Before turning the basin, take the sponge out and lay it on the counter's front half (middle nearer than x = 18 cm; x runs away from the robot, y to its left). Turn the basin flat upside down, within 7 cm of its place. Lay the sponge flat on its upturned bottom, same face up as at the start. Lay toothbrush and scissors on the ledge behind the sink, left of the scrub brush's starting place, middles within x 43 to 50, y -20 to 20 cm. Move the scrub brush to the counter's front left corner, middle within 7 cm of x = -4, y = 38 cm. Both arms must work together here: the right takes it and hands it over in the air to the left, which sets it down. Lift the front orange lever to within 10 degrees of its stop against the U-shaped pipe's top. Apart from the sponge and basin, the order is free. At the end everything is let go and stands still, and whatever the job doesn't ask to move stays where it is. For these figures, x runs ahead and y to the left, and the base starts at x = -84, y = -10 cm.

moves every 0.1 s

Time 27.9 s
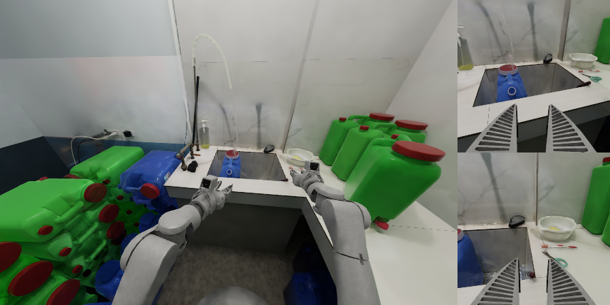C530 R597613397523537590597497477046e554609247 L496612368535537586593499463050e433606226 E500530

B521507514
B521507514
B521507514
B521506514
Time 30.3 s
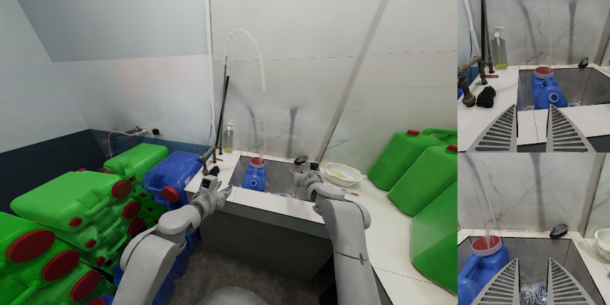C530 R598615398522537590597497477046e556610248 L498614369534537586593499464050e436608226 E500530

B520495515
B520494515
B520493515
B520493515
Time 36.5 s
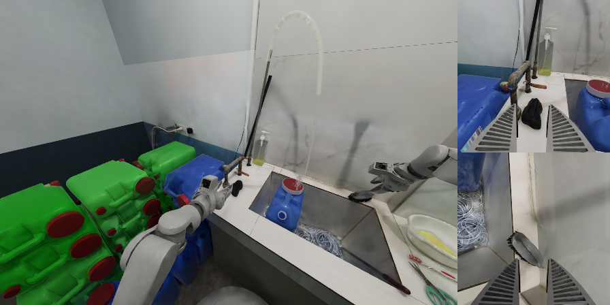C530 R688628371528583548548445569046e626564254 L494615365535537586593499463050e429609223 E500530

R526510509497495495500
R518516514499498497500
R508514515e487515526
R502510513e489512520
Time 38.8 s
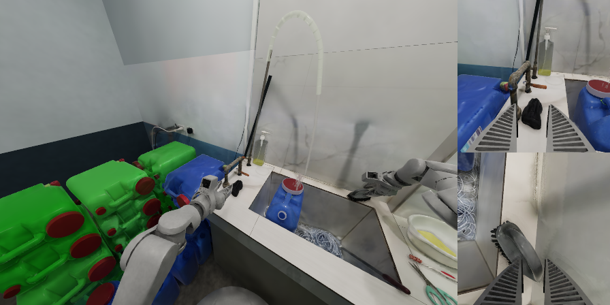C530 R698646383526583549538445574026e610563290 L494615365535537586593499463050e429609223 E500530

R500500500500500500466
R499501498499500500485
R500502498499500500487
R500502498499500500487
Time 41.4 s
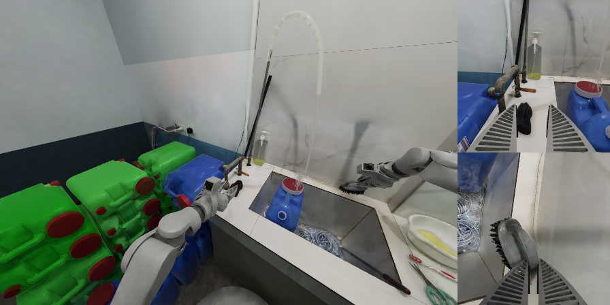C530 R676629382522581554532442575013e623569258 L501615363546532583588499452050e425608222 E500530

R431503492499491498490e502511467 L532505489505515498500
R429504491500491499490e497516473 L535505488506516498500
R426506492500490500490 L536503488507516498500
R427504491500490499490 L537503488507517498500
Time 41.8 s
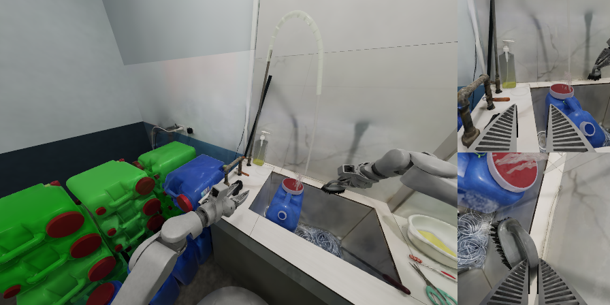C530 R647627381515580558521440577013e623572248 L516616358565523573575501433050e418606224 E500530

R429497493501490499490 L539502487507517498500
R429496491502490499490 L538501489508517498500
R430493491503490499490 L538501489508517497500
R430493488502489499490 L538501492507515497500
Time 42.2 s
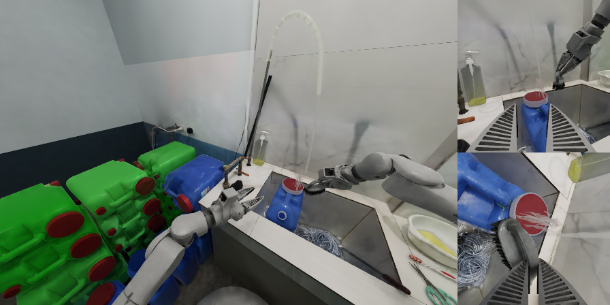C530 R621625379508578562511437577013e623574242 L530617353580515559558506419050e415606232 E500530

R431490486502489499490 L538501493507514498500
R433489483503489499490 L535499497506512498500
R435489481503489499490 L532499501505510498500
R445492483503490499490 L527499506503506499500
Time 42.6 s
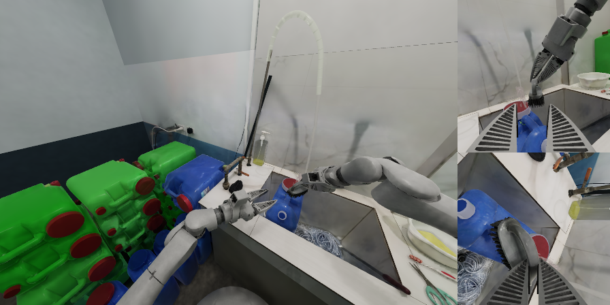C530 R590619371498575566496434575013e622575239 L546619350590508544543511410050e419607245 E500530

R454493486503491499490 L523498509502503500500
R469496490502494500490 L519498509
R480497495501497500490 L515499508
R492499499 L510499506
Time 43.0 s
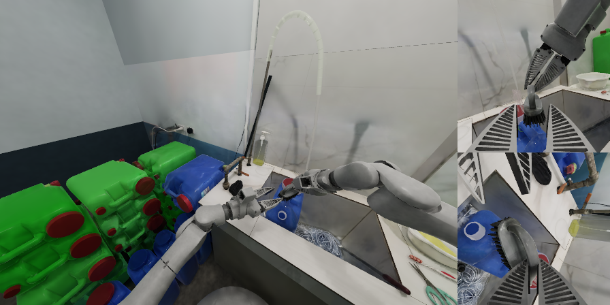C530 R578619367493575566491433574013e622575238 L553619353591508542541512409050e423608251 E500530

R498496502 L507499505
R501497502 L504500503
R501498502 L502499501
R501498502
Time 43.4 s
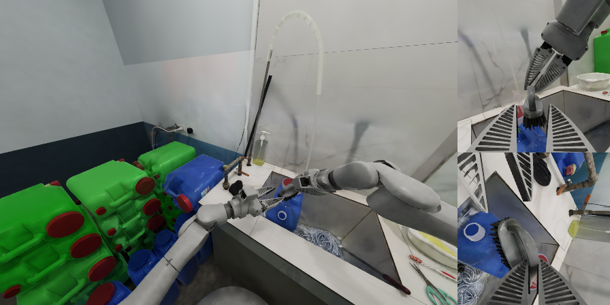C530 R577618367493574566491433574013e623575238 L554619354591507542541512410050e424608252 E500530

R501498502
R500499502
R500499501
hold
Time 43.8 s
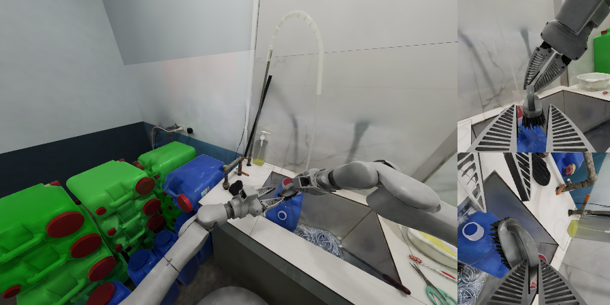C530 R577618368493574567491433573013e623575238 L555619354591507542541512410050e425609252 E500530

hold
L510500506499499499500
L520501511497497498500
L528502515496497498500
L533502517496497498500
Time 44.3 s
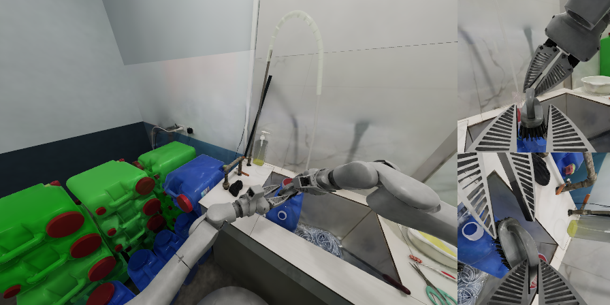C530 R577618368493574567491433573012e623575238 L564619358589507545544508411050e431609255 E500530

L526501515497498499500
L518500511
L508501506
L503501502
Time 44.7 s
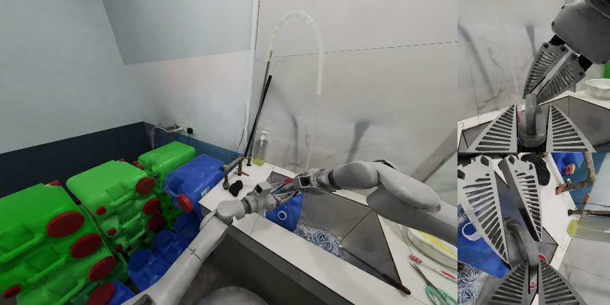C530 R577618368493574567491433573012e623575238 L570619361589507545545506411050e437609260 E500530

L500502500
L500502500
L500502500
L499502500
L499502500
hold
L500501500500500500460
L500501500500500500460
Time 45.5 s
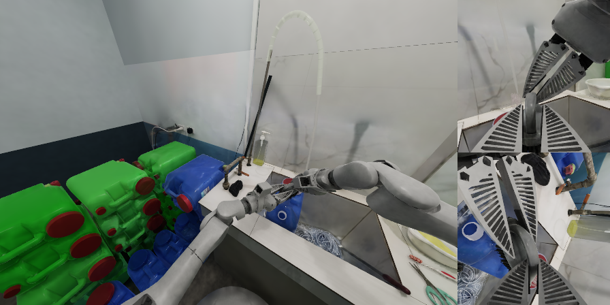C530 R577618368493574567491433573012e623575238 L570619362589507546545506411021e437609260 E500530

L500500500500500500471
L501500499500501500488
L501500499500501500489
L500500498500501500489
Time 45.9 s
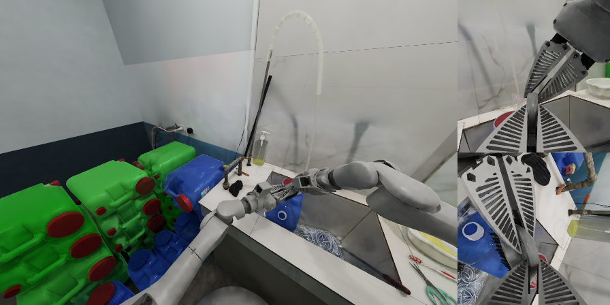C530 R577618368493574567491433573012e623575238 L570619362589507546545506411013e437609260 E500530

L500500498
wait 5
R500499500500500500529
R500499500500500500529
R500498499500500500522
R500498498
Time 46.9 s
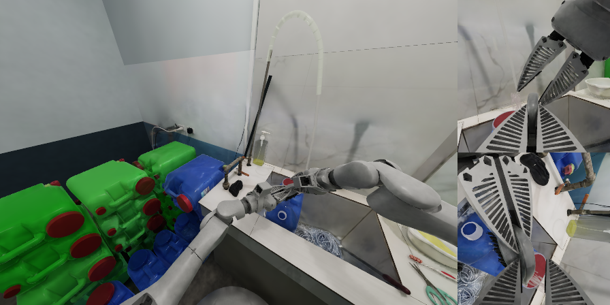C530 R578617368493574567491432573039e622575238 L570620361589508545545506411012e437609260 E500530

R501494491
R502488485
R512488470498501501500 L490498495
R523488459497503501500 L479497490500499500490
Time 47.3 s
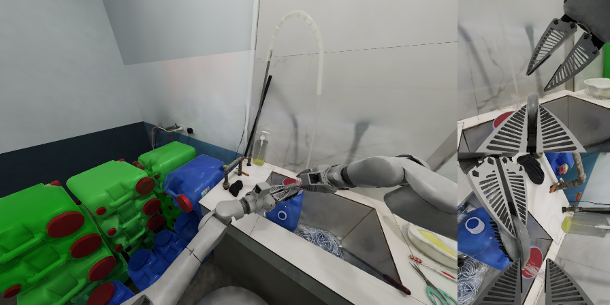C530 R583608361495573569492431572039e621576231 L568619360589507545545507411012e435609257 E500530

R537508454493506503500e494500452 L460499485500494500490
R547519456492509505500e493496450 L447501480499490499490
R553529455491510505500 L438504477497485499490
R556528457492510505500 L433505476497481500490
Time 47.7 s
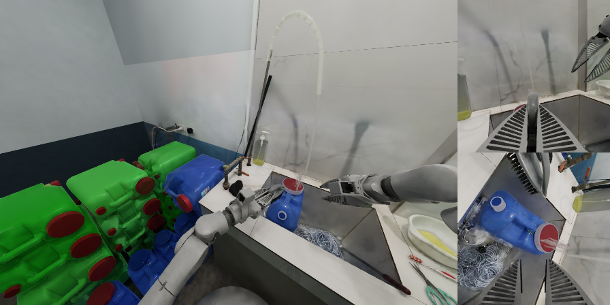C530 R600611348499577564503436577039e618577215 L549617356582506557557506418012e426610240 E500530

R556526458493510506500e490492460 L431506476497479500490
R556525459493511506500e494485464 L431507477497478499490
R557527458492511505500 L430510486497475499490
R556523460493510505500 L430514495496473499490
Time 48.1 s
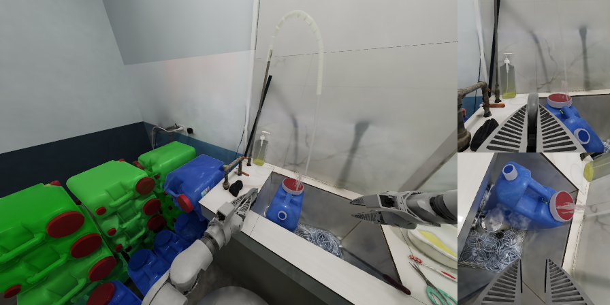C530 R624619333503582558519443580039e614574202 L520619349559508580580503441012e421603211 E500530

R556521460493510505500e500483480 L433519511496471498490
R556521461493510505500e504476483 L437523523497470498490
R557523460493510505500 L445529532498471498490
R557521461493510505500 L453532535498473498490
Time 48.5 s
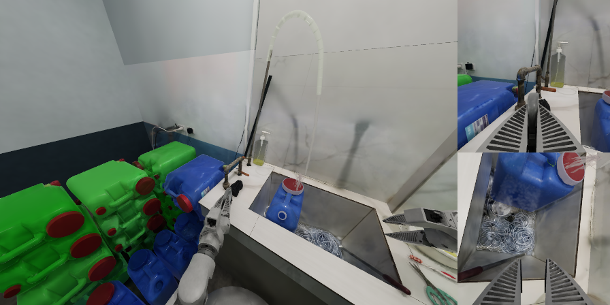C530 R652627316506587549536452580039e615568196 L491631359516512598599499484012e434603203 E500530

R557519462494511505500e508481497 L471533526499482499490
R556518463494511505500e511476499 L488533514500491499490
R556520461493510504500 L496526506501497500490
R556518463494510504500 L498518503
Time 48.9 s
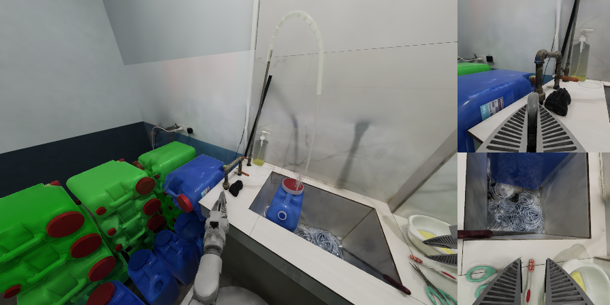C530 R676635300508591541551461577039e619561197 L486644364505513599600499495012e441607209 E500530

R554518466495510505500 L498510502
R552519469495509505500e516485523 L497505502
R537525481496506504500e514486522 L497502502
R525531488497504502500 L497501501
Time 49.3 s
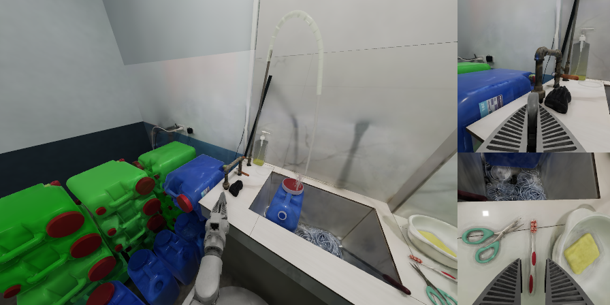C530 R695644289507594534562469572039e623558205 L486646365505512599600498495012e441608211 E500530

R511524498 L497501500
R503515506 L497501500
R498508506 L497501500
R498502504 L497501500
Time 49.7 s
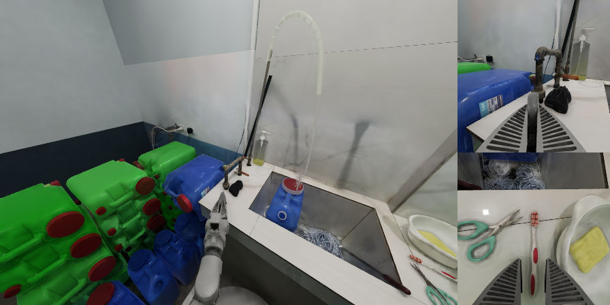C530 R697650289508594533563469571039e624560209 L486646365505512599600498496012e441608211 E500530

R498500502 L497501500
R498501501
R497501501
R497501501
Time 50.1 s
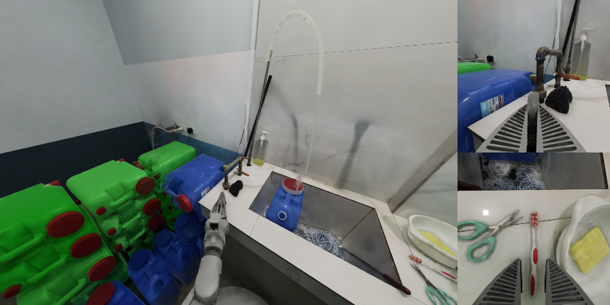C530 R697650289507594534563469571039e624560209 L486646365504512599600499496012e441608211 E500530

R498500501
hold
hold
hold
R500509504500500500488 L500499500500500500540
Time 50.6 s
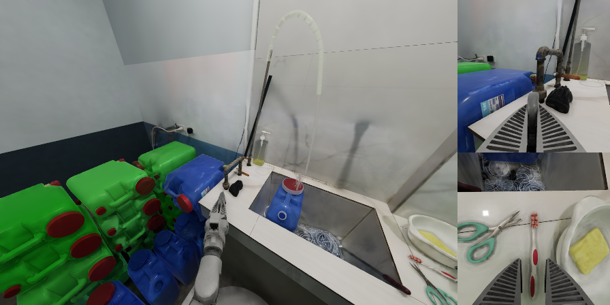C530 R696651290507594534563470571036e624560209 L486646365504512599600499496017e441608211 E500530

R501518507500500500488 L500499500500500500540
R503515509500500500495 L501499500500500500529
R503511509 L501499500500500500506
R503506508
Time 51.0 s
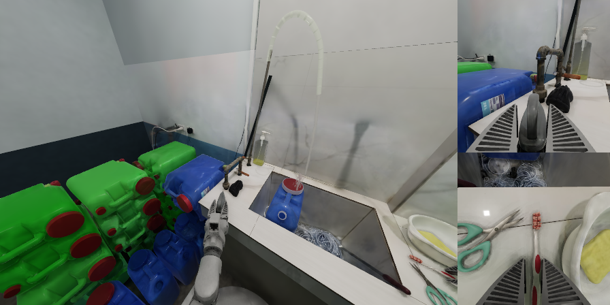C530 R697658292506594533563470572026e625562213 L485646365504512599600499496050e441608211 E500530

R503503505
R502501503
hold
hold
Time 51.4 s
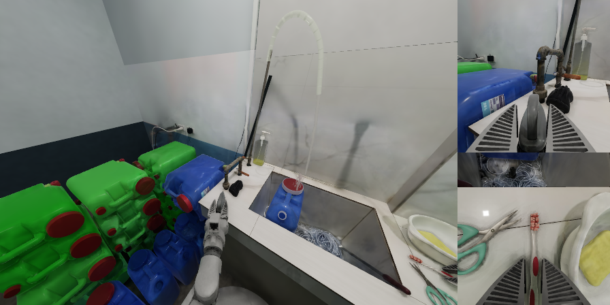C530 R697658293507594533563470572026e625562214 L485646365504512599600499496050e441608211 E500530

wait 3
R501501499500501500492
R501502499500501500492
hold
hold
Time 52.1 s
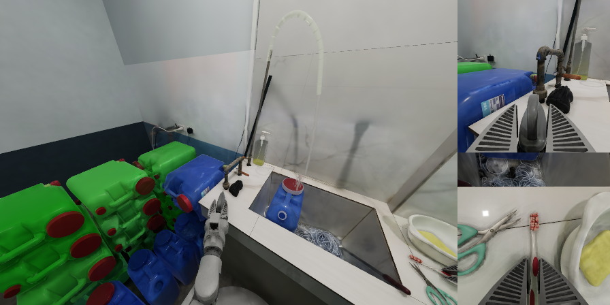C530 R697659293507594534563470571017e625562214 L485646365504512599600499496050e441608211 E500530

hold
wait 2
R500501500500500500483
R500501500500500500483
R500501500500500500490
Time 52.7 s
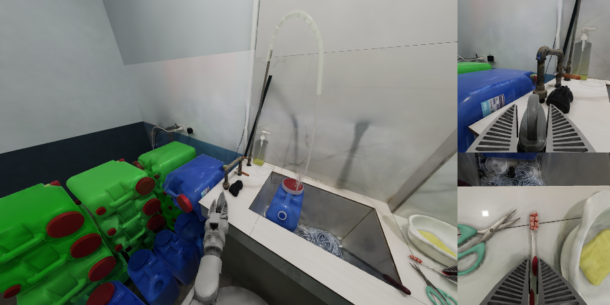C530 R697659293507594534564470571012e625562214 L485646365504512599600499496050e441608210 E500530

R500501500500500500490
R500501499500500500490
hold
R499493499
R499486499
R499479498
R499476497
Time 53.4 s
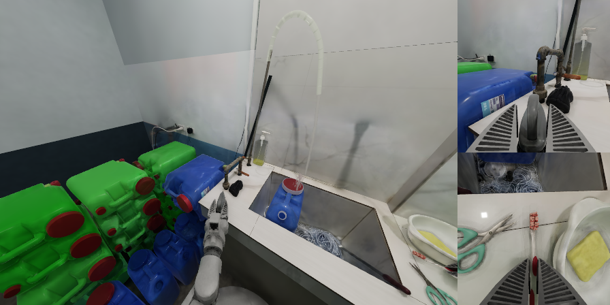C530 R697652294507593535564469570012e625561213 L485646365504512599600499496050e441608210 E500530

R499482496
R499489496
R500495497
R500499497e501493498
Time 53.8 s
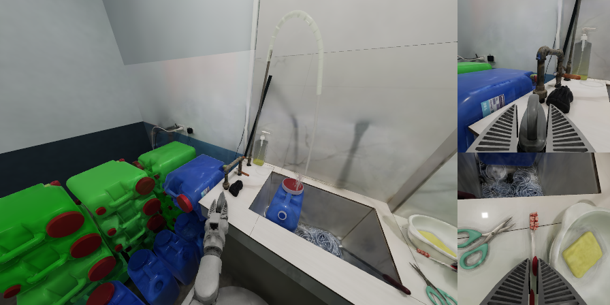C530 R697648293507594534564470571012e625559211 L485646365504512599600499496050e441608210 E500530

R500500498e501494498
R501499499
R501498501
hold
hold
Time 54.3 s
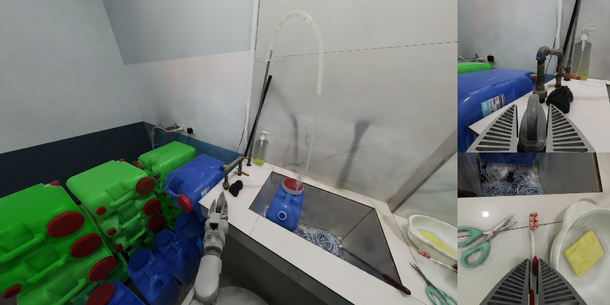C530 R697648293507594534564470571012e625558211 L485646365504512599600499496050e441607210 E500530

hold
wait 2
R491499505502499497490 L500494491
R483499510503499494490 L499488483
R475501512504500491490 L504480492495502500500
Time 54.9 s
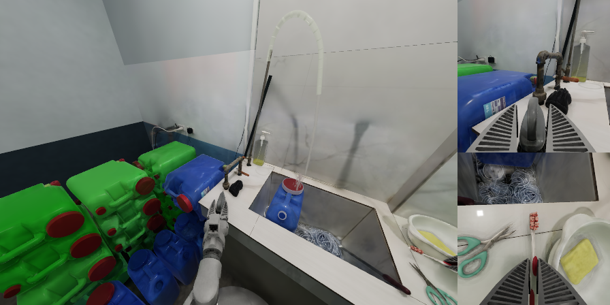C530 R694647296510593536561465571012e624558206 L485643362504512599600498496050e441606207 E500530

R471500515505500490490 L509474505491504501500
R463499521506500488490 L512475520490505502500
R458499527507500487490 L513481529490505502500
R453499537508499487490 L517482538490505501500
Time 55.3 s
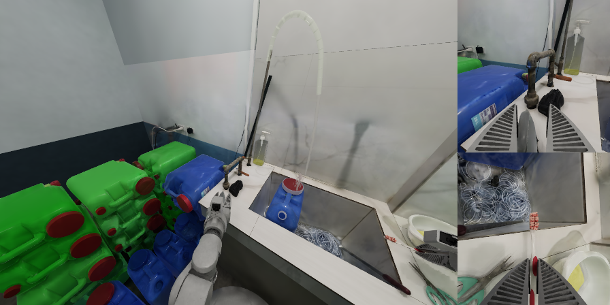C530 R678646308528584546552447567011e618559194 L491635369511529595599500489050e445608212 E500530

R454497546509499486490 L520483542490505501500
R459494557509499488490 L529485544489505502500
R465491564508499491490 L537487545488506502500
R478489571506499494490 L549493542487507502500e523497590
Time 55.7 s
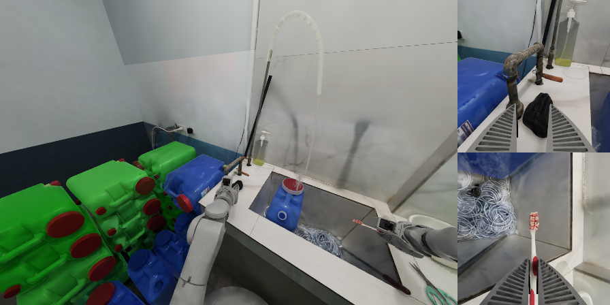C530 R662647329539575554543434561011e619564202 L504634385517547587598500481050e454611239 E500530

R488487576504498497490 L558497539487507502500e526487589
R500487572503499501490 L557504538489507502500
R506487568502499503490 L555510538490506501500
R509487559501499504490 L537517534494503500500
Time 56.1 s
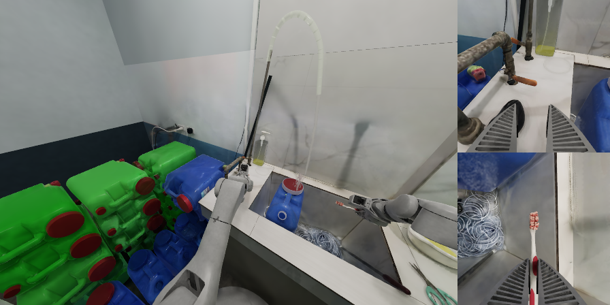C530 R661647354536576555545435561011e625566225 L525639398522561576596499473050e464605267 E500530

R510485552501499504490e504501546 L522519531
R510487545500499503490e500505540 L510517522e490492524
R510484545502500503490 L506511515e486494520
R510481543503500503490 L496505511
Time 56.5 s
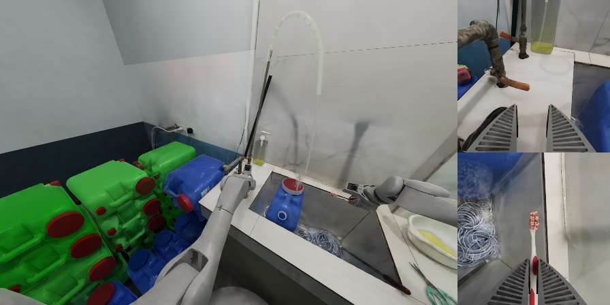C530 R664647367531579553547439563011e626566239 L530646405523561575596498472050e463601276 E500530

R509483539502500504490 L498500505
R509484538502500503490e490517533 L501498502
R507483540503500503490e486523534 L501498502e491497509
R501495537501500505490 L501498502e489497510
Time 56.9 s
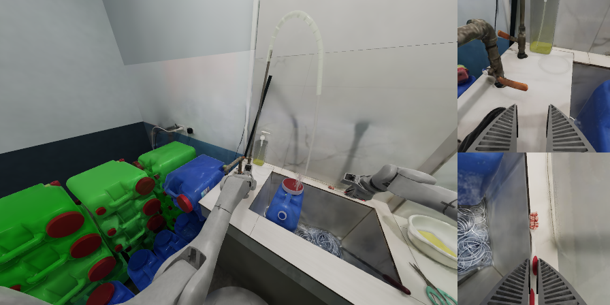C530 R667646379528581552550441564011e624571252 L531646405524561575596498472050e461601277 E500530

R502497537501500504490 L495498505
R503495539502500504490
R502500537501500504490
R499508533 Le490497508
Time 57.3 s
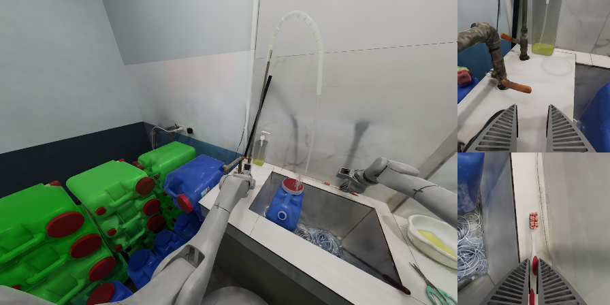C530 R670649392523583551553445565011e616576269 L530645406523561576596498472050e460601278 E500530

R496515530 Le489497509
R495517520 L496500502
R496513513
R498508507 L502501498
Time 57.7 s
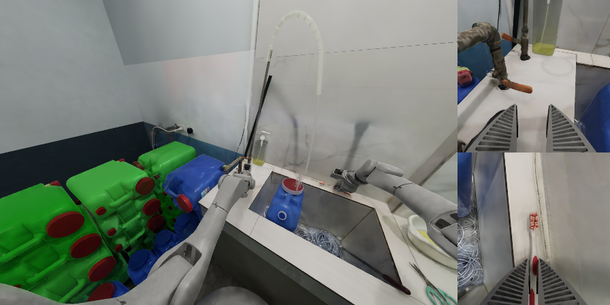C530 R669655398522582552554445564011e610578278 L529645407523561576596499472050e457600280 E500530

R499505504 L502500499
R500502502 L500500500e492497507
Le493497506
L496500502
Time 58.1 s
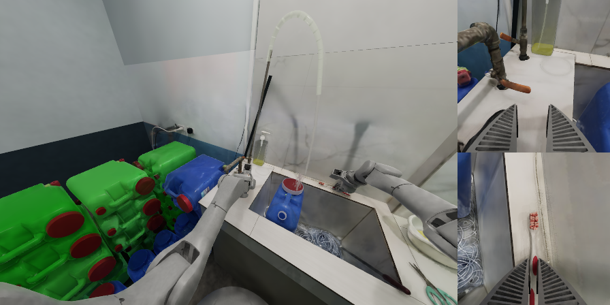C530 R669656398522582552554445564011e609578278 L530645407523561576596499472050e456600281 E500530

hold
hold
hold
hold
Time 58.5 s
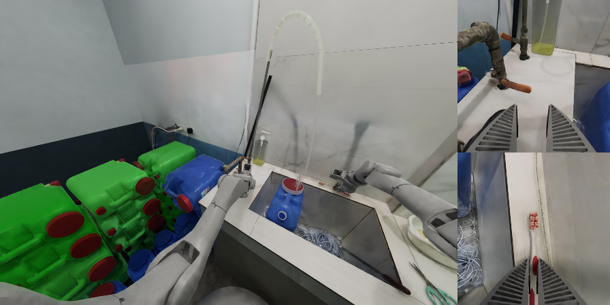C530 R669656399523582552553445564011e609578278 L529646407523561576596498472050e456600281 E500530

hold
hold
hold
hold
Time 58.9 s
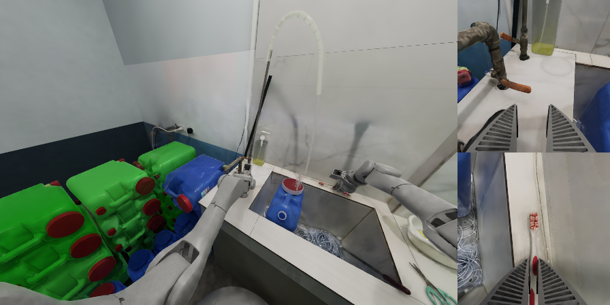C530 R669656399523582552553445564011e609578278 L529645407523561576596498472050e455600282 E500530

R499499500500500500522 L499505508499501501460
R499499500500500500522 L498510516499501501460
R500499499500500500518 L497512524500500500471
R501499498 L497515528501499499495
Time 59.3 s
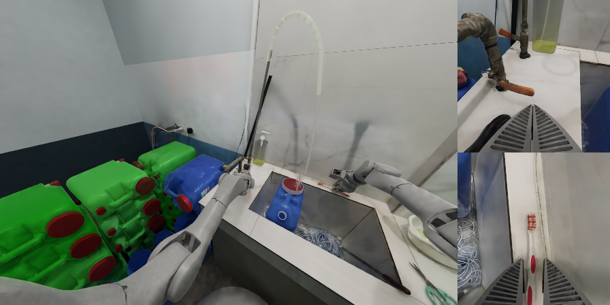C530 R668656399522582553553444564031e610578278 L529650412523562575596499471000e455597286 E500530

R499492494 L500511526
R498484491 L503506523e501480524
R497477476500503503500 L505488514e499484518
R496472463500505504500 L500473508
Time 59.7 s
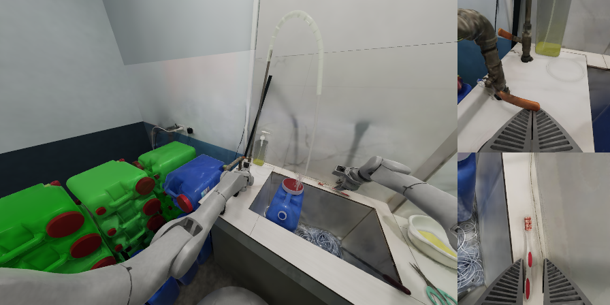C530 R667646395522581554556444562032e615576270 L530651420523561576596499472000e455591293 E500530

R500485450499507505500 L501468504
R502499443499509506500 L500467505
R504508442499510506500 L497467507
R502513442498510506500e505503456 L495467509
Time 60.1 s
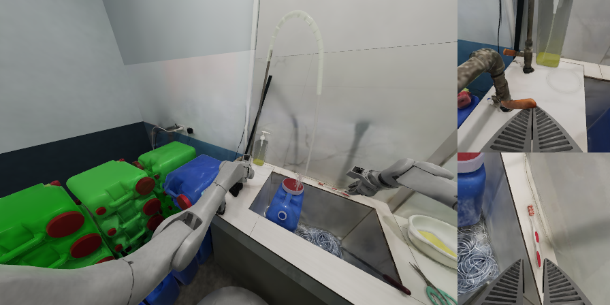C530 R668640380521581555567447553032e623571253 L530641421522562575596499472000e455589295 E500530

R500516440497510507500e499511458 L492470510
R497520437497510509500 L491473511e491488513
R498518431498511510500 L492479510e490488512
R498516426499513511500 L489484510
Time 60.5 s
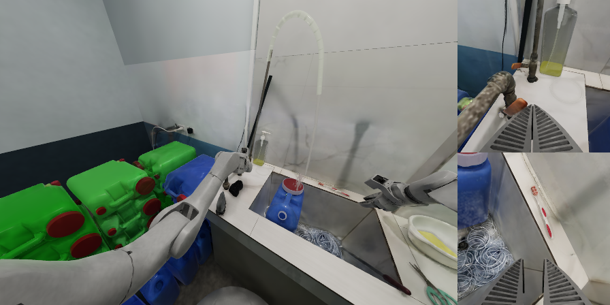C530 R669639359521582553579454541032e622575236 L527632424523562575596498472000e452585299 E500530

R498516423499514512500 L491488507
R498513423499515512500 L493490506
R499510424500515512500 L496492504
R499507425500515512500 L499495502
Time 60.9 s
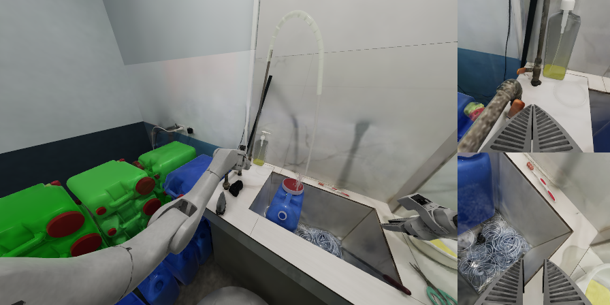C530 R671641327518584550593468520032e615581214 L524629427523561576596499472000e451584300 E500530

R499507426500515512500 L506497491
R498506428501515512500 L513498482e501508493
R498505428502515512500 L524501462503504498500e494524478
R498504428502515512500 L527501450507507497500
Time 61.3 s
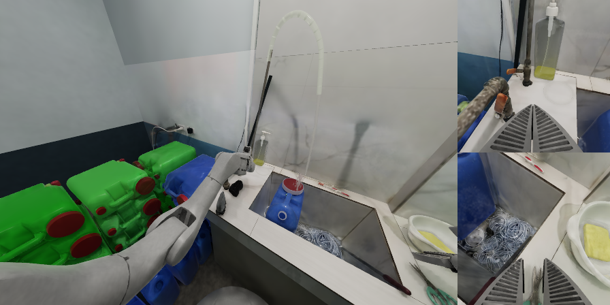C530 R672641302516585550598481501032e606583200 L530626420525559577595499470000e451587297 E500530

R498505431501514512500 L529504439509510495500
R499506435501514512500 L530504435510511494500
R500515454501511509500 L528504435511510494500
R501524470501508507500 L528504436511510495500
